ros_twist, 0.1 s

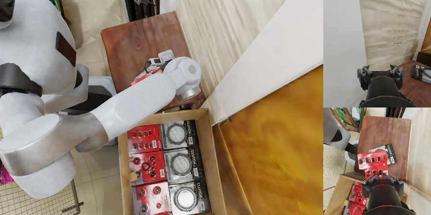R 441 -108 170, -12 18 -98, 91 41 -3, 11. L 418 331 154, 92 -26 -30, -27 -96 1, 90. Camera 422 -354 976, 0 22 -98, 100 -2 0

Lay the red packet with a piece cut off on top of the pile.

right_twist: {linear: {x: 0.031, y: 0.224, z: -0.129}, angular: {x: 0.04, y: -0.03, z: 0.35}}
right_gripper: {position: 0.000}
left_twist: {linear: {x: 0.000, y: 0.000, z: 0.000}, angular: {x: 0.00, y: 0.00, z: 0.00}}
left_gripper: {position: 0.090}
